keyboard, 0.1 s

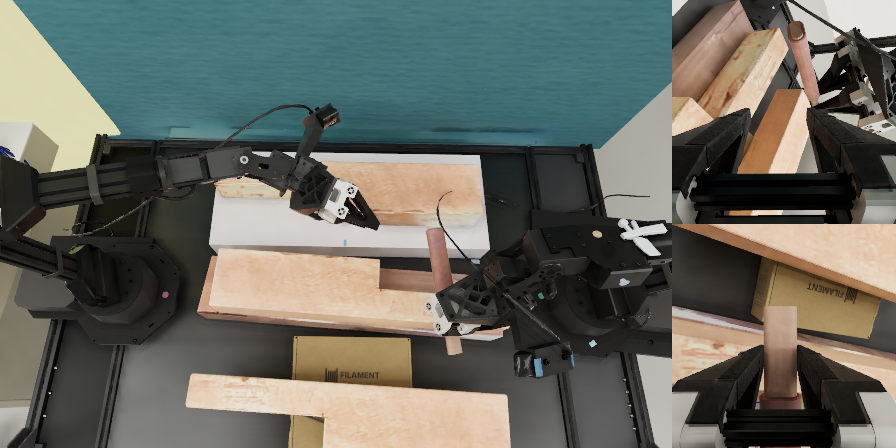R 174 679 89, -30 90 -32, -91 -37 -20, 22. L 45 626 243, 85 45 -27, 33 -86 -40, 41. Camera 915, 0 94 35, 100 0 0

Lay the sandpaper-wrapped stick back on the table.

R> d20 f6 s19 k2 e4 l1 x22 L> a25 r4 s8 i8 e4 j1
